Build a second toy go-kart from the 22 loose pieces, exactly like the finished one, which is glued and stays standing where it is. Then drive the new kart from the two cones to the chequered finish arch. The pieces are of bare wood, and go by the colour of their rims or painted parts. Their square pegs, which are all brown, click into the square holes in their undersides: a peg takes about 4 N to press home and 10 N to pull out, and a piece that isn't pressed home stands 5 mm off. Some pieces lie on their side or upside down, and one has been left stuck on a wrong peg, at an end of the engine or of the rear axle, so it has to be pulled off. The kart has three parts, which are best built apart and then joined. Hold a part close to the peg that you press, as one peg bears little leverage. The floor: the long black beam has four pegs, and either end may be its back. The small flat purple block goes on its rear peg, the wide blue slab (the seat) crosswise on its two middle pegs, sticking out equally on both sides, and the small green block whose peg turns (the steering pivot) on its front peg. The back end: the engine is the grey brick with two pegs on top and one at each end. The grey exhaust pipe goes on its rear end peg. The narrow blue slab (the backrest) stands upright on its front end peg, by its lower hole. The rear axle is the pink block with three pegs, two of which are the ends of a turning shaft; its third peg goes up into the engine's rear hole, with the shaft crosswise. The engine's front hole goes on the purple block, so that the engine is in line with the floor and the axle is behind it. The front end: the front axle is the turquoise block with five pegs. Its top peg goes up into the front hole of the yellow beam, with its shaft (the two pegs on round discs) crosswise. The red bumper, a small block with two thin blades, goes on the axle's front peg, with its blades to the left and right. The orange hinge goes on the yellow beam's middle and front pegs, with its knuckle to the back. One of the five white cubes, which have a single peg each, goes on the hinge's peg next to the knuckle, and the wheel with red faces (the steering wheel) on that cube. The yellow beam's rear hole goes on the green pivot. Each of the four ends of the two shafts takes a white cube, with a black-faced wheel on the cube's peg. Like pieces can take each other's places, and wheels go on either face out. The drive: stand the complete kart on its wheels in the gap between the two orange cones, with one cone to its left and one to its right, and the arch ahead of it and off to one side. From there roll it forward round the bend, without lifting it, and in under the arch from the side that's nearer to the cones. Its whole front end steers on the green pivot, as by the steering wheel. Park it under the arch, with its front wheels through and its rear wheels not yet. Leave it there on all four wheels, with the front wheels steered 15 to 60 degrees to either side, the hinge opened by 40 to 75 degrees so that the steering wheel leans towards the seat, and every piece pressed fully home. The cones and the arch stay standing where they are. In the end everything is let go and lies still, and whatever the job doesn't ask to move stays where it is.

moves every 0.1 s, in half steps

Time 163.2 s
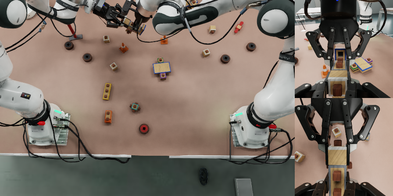C572 R480741425464592513532499595032e602640367 L474735427587539470467500406032e382629365

L498498502500500500469
L498498502500500500469
hold
L496498502
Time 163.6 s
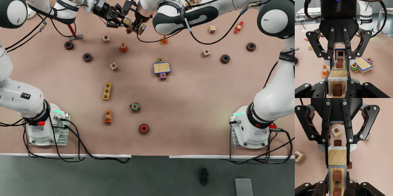C572 R480740425464592513532499595032e602640367 L474735427587539470467500406032e382629365

L496498502
L496498502
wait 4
R508506498 L492496506
R516514496498500496490 L486494510502498500490
R522520494496500494490 L482494514500498498490
R530526491496500492490 L478494518500500496490
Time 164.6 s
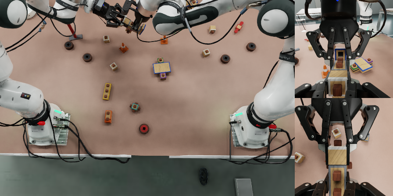C572 R479740425463592514532499595032e603640367 L474735428587538470467500406032e382629365

R534532489496500490490 L474492520502494496490
R540536489494500488490 L472492525504490496490
R544540487494500488490 L470492525506490502490
R546544485494500486490 L468490525506490506490
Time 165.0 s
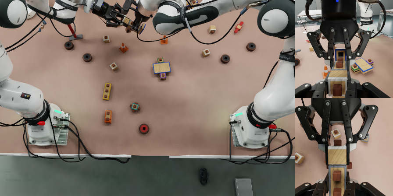C572 R479740425462592514533499595032e603640367 L474734428588537470468501405032e382629365

R548546483494500486490 L466490527506492510490
R550548483494500486490 L465488529504496512490
R550550481494500484490 L463488529502498508490
R534538483494498488490 L472486521498504504490
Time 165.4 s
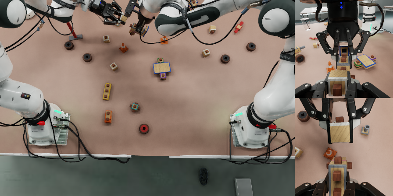C572 R484744424466593512533500594032e604640367 L470734432588540473470503405032e381628365

R520522488496498492490 L488486504494504498490
R514514494498498494490 L498490496492504494490
R514512496 L500494494494500494490
R514514494498500494490 L500496494496494496490
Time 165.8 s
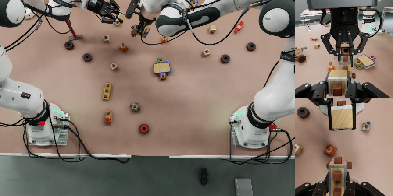C572 R486746423468594511533500594032e604640367 L468733433588539473470503405032e380628365

R512514494498500494490 L502496494500494500490
R512514494 L502494492502492504490
R510512496 L504492492502496506490
R510510498 L506488490502500508490
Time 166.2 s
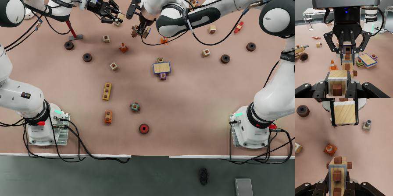C572 R486746423468594511533500594032e604640367 L467734434588540475472503404032e380628365

R508510498 L508488488500502504490
R508510498 L508490486498504500490
R506508498 L506492486
R502506498 L506494486
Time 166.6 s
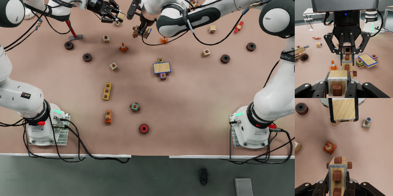C572 R487747423470595511533500594032e604640367 L467733434588540475472503404032e380628365

R498502498 L506494486
R496502498 L506494486
R496500498 L506494486
L504494490
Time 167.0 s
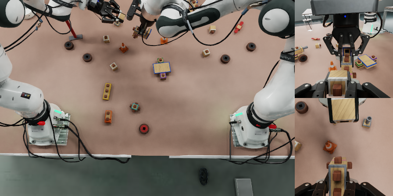C572 R487748423470595511533500594032e604640367 L468733433588539474471503404032e380628365

L500496492
L496496496
L494496500
L496496500
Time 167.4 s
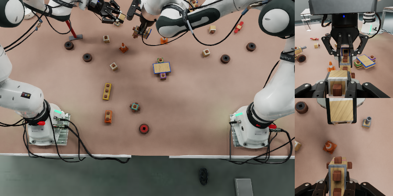C572 R487748423470595511533500594032e604639367 L468733433588539473470502405032e380628365

L498496500
hold
hold
hold
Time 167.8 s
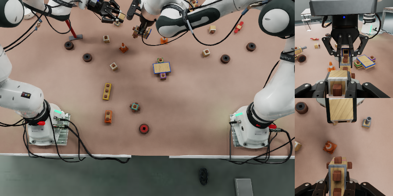C572 R487747423470595511533500594032e604639367 L468732433588539473470502405032e380628364

hold
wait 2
L488516490502500504490
L478532480502500508490
L459554469512502526490
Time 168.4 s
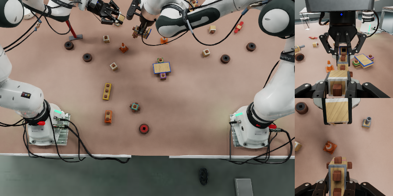C572 R487747423470595511533500594032e604639367 L466735431587542472469501405032e380627363

L445570463523502544490
L437576457531504557490
L439574449535506567490
L437570445535508571490
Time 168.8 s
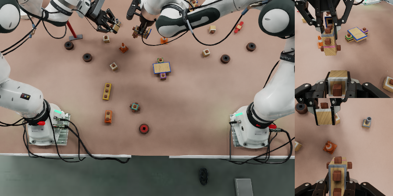C572 R487747423470595511533500594032e604639367 L457748425569569477465504406032e381623357

L437570445535508573490
L435572447533510571490
L433574449531510571490
L437574453529512567490
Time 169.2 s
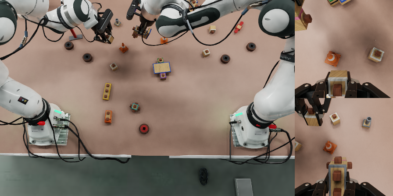C572 R487747423470595511533500594032e604639367 L446760417534593487457503410032e384619348

L441572459527512566490
L449570467523510554490
L458572475519508546490
L474574488513506528490
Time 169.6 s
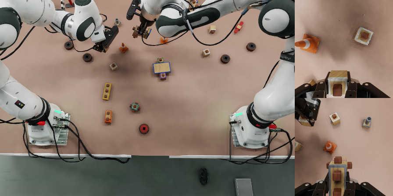C572 R487747423470595511533500594032e604639367 L438769410504600497452499412032e387620346

L486580500508502518490
L496574512504502508490
L500564516
L504550518
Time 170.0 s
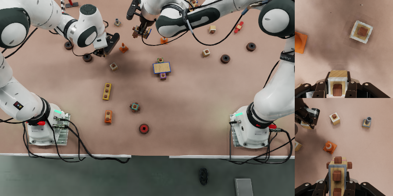C572 R487747423470595511533500594032e604639367 L436777408499600498451498413032e391622349

L506538520
L508530522
L510526522
L510526522
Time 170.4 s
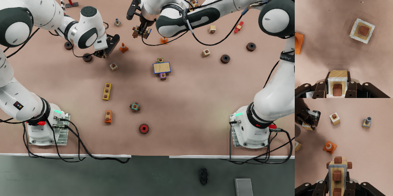C572 R487747423470595511533500594032e604639367 L436779408499600498451498413032e392623351

L510528522
L508528522
L508528522
L508526522
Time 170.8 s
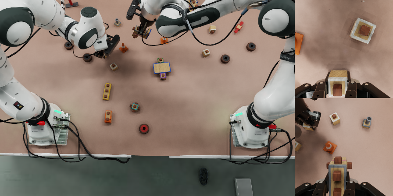C572 R487748423470595510533500594032e604640367 L436780408499600498451498413032e393624351

L508524522
L510522522
L508520520
L508520518
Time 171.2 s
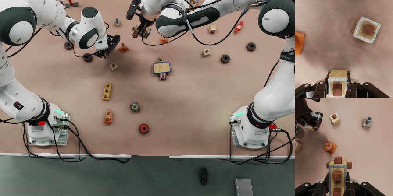C572 R487748423470595510533500594032e604640367 L436782409499600499452499412032e394625353

L506516512
L504508506
hold
L500500500
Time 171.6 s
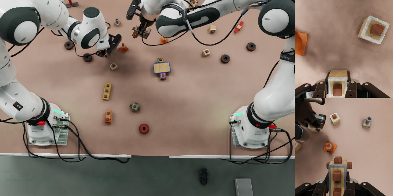C572 R487748423470595510533500594032e604640367 L438783411499600500451499413032e396626354

L500500500
hold
hold
L498500496
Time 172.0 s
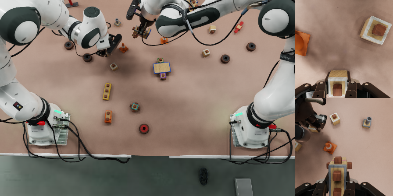C572 R487748423470595510533500594032e604640367 L438783412499600500451499413032e396626354

L496500496
L496500496
L496500496500500500514
L496500496500500500514
L496500496500500500514
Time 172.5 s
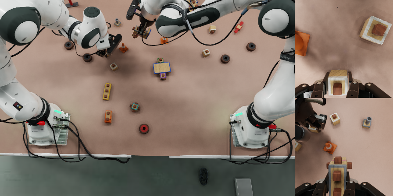C572 R487748423470595510533500594032e604640367 L438783411499600500451499413042e396626354

L496500496500500500508
L498496498
L498496496
L498496496
L498496496
L498496496
L498496496
L498496496
L498496496
L498496496
L498482496
L498466498
L498428498
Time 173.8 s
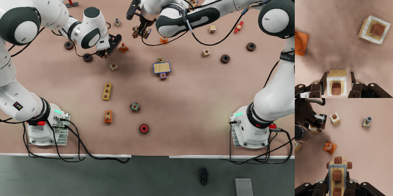C572 R487748423470595510533500594032e604640367 L438782411499600500451499413046e395625353

L500392498
L500370506
L502360512500502500500
L505386542500504500500
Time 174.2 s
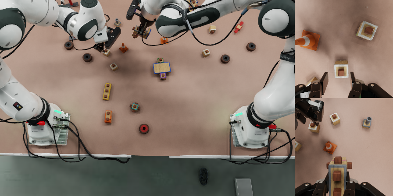C572 R487748423470595510533500594032e604640367 L438767413499600500450499414046e389620346

L509416572500506498500
L516452620500510498522
L523478656498514500522
L529494676496514500521
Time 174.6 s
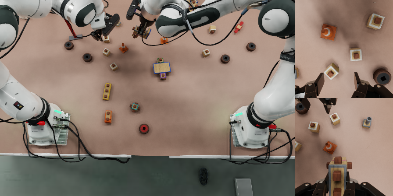C572 R487748423470595510533500594032e604640367 L438757427499600502445501416064e387620346

L537508685494514500508
L541516673494514500500
L545518661494514498500
L544522633494510496500
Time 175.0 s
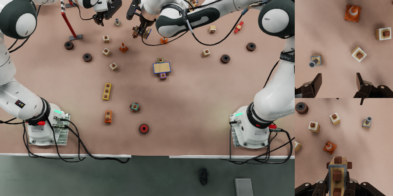C572 R487748423470595510533500594032e604640367 L440757450497600502440500420068e393628359

L542524613494508494500
L535536577494506494500
L531548551494504494500
L529548527494502494500
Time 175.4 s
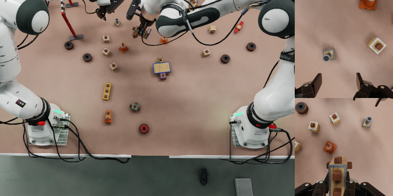C572 R487748423470595510533500594032e604640367 L442762461497600502437499422068e396635367

L526542518494500494500
L526526516496500492500
L526512516498500492500e496518522
L526502516498500492500
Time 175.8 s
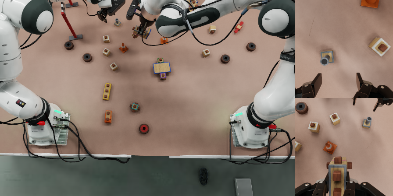C572 R487748423470595510533500594032e604640367 L442766461496600500437498422068e397638369

L524500516498500492500
L520498518500500494500
L518500516
L516502514
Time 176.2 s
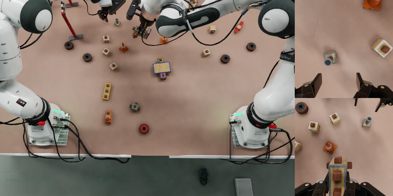C572 R487748423470595510533500594032e604640367 L444766462498600500437499422068e397639370

L512504510
L506506504
L504504500
hold
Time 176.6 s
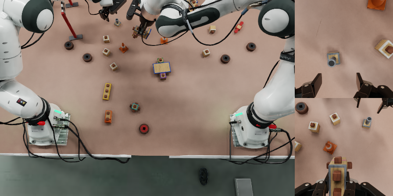C572 R487748423470595510533500594032e604640367 L445767463499600500437500422068e397640372

L500496496
L500496496
L500496496
L498496496
L498496496
L498496496
L498496496
L498496496
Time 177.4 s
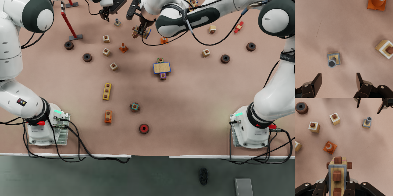C572 R487747423470595510533500594032e604640367 L445767463499600500437500422068e397640372

L498496496
L498496498
L498496498
L498496498
L498496498
L498496498
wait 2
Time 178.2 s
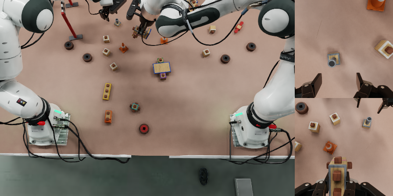C572 R487747423470595510533500594032e604640367 L445766463499600500437500422068e397640371

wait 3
L510514498500496500500
L524526500500490500500
L536538501500486500500
L548550503502482500500
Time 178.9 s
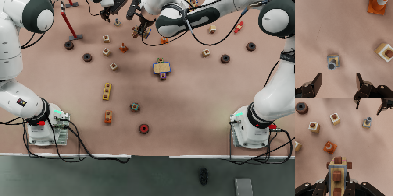C572 R487747423470595510533500594032e604640367 L447767462500600499439499421068e398640372

L542562509502486500500
L532566517504490500500
L522556524504492500500
L516552526504492500500
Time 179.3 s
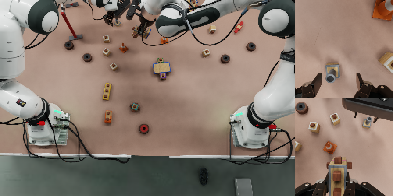C572 R487747423470595510533500594032e604640367 L449774460500600498441498419068e400643373

L516544526504492500500
L516540526506494500500
L514534524506494500500
L514534524506494500500
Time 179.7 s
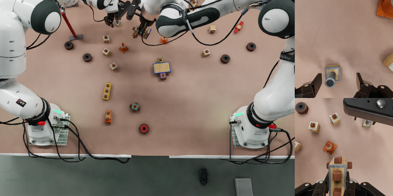C572 R487747423470595510533500594032e604640367 L450777460500600498442498419068e401645374

L514534522504494500500
L514532522504494500500
L514530522504494500500
L514528524506494500500
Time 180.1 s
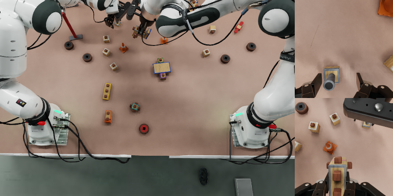C572 R487747423470595510533500594032e604640367 L449779460500600498442498419068e401646375

L516524524506494500500
L514522522506494500500
L514520522504494500500
L514518522504494500500
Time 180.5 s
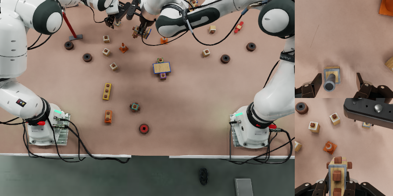C572 R487747423470595510533500594032e604640367 L450780461500600498442498419068e401647375

L514518522504494500460
L512518518504496500460
L510516512504498500460
L506510506502498502460
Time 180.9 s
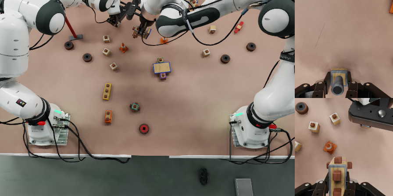C572 R487747423470595510533500594032e604640367 L451782463500600500444500417033e402649377

L502502502502500502466
L498500500500500502469
L496500498500500502469
L496500498500500500469
L496500498
L496500498
L496500498
L496500498
L496502498
L496504498
L496504498
L496504498
L496504498
L496504498
L496504498
L496504498
L496504498
L496504498
R490492500502508502490 L496486498
R482484500502518504490 L496470498
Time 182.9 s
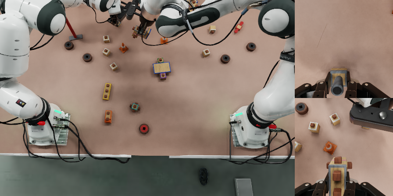C572 R487747423469595511534501594032e603640366 L452782463500600500444500417031e402649377

R474476500504534506490 L498432494494502494490
R470470501508546508490 L498396490488502486490
R472468505510546506490 L503370472471506469490
R476466506512544506490 L511358454459508449490
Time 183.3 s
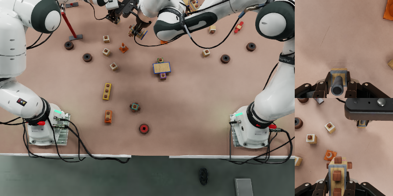C572 R482745422468593517552502585032e600639364 L451773463508599493445499417031e398646376

R482468508510534506490 L513360444451510437490
R486470510508526504490 L513370442449512431490
R494478512506516502490 L519378440451512429490
R498484514506510500490 L529382441451512427490
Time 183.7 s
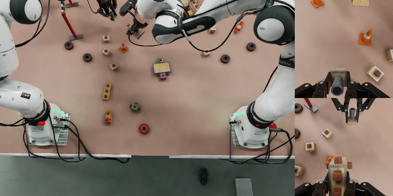C572 R479742421468592523561502579032e598637360 L450758454537587468442495419031e384642378

R500488514506506500490 L535382443455510429490
R500490512506504500490 L537384447455510429490
R500490512506504500490 L539394457461508433490
R500490510506504500490 L537402463465508435490
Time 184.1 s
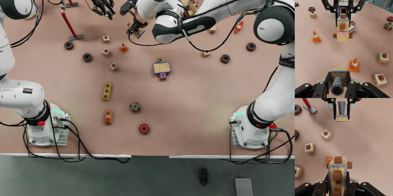C572 R479742422468592524562501578032e598637360 L452744446560562449439494421031e376643382

R500492508 L541416465471506445490
R500492504 L545422463477506450490
R500494502 L553442463485506462490
L559460461491504472490
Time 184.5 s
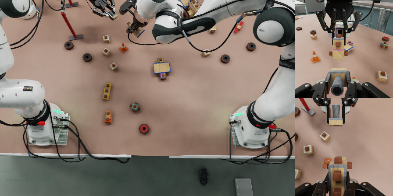C572 R479740423468591526563500578032e597636359 L456739441569544442437496422031e372647384

L555470465496504478490
R502504500 L547474469498504482490
R500504500 L534474479500502486490
R500504498 L524472490502500488490
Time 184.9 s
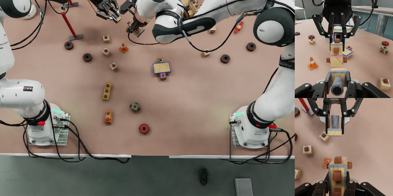C572 R479740423468591526563500578032e597636359 L460739437570540440436496423031e373648385

R500504498 L520470496504500488490
R500504498 L518470496504500488490
R500504498 L518470496504500488490
R500504498 L518470496504500490490
R500504498 L514474494502500492490
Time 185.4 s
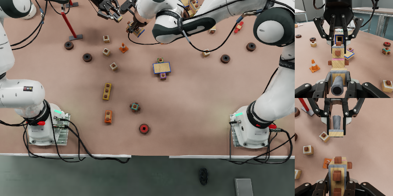C572 R479740423468591526563500578032e597636359 L462738437571538441436499423031e373648385

R500504498 L508478494
L500484496
L494488496
L494492496
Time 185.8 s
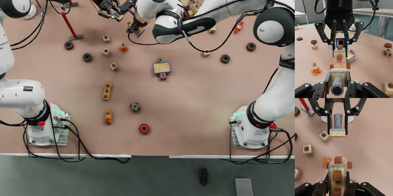C572 R480740423469591526563500578032e597636359 L463736437572537441436500423031e373647384

L494496494
L496498496
hold
hold
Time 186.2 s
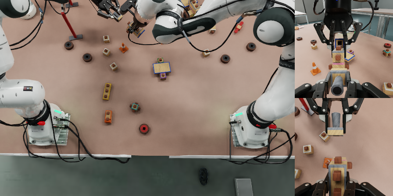C572 R480741423469591526563500578032e597636359 L462736436572537441436500423031e372646384

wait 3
L510492496
L518482492
L526474488
L528470483502498504490
L528482479
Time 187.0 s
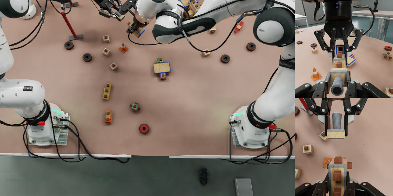C572 R480741423469591526563500578032e597636359 L466732434572536440436502423031e373645383

L528498477500498506490
L524510482500496508490
L522516488500496508490
L518516494500496506490
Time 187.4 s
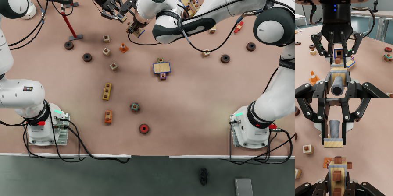C572 R480741423469591526563500578032e597636359 L468732431572536440436501424031e374643381

L516514498500496506490
L512510500502496506490
L510510502502496506490
L510508502502496506490
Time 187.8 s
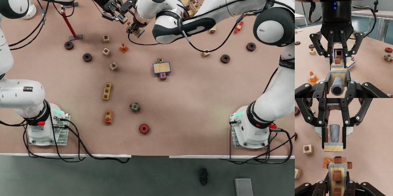C572 R480741423469591526563500578032e597636359 L469732430572536440436501423031e374643381

L510508502502496506490
L510506504502496504490
L510506504
L508506504
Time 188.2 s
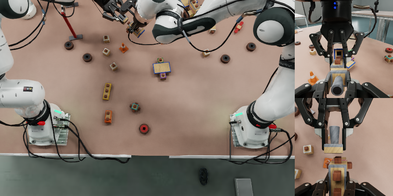C572 R480740423468591526563500578032e597636359 L470732430572536440436501423031e374643381

L508508504502498506490
L508508504502498506490
L508506502
L504504500
